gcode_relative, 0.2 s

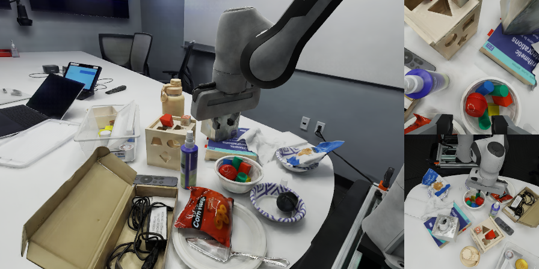R 441 110 212, 9 -9 -99, -25 -97 6, 36. Camera 81 568 459, 62 -64 -44, -70 -71 6

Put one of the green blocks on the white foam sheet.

G91 G1 X-21.4 Y-3.6 Z-14.3 A1.7 B0.5 C-2.3 S37.4
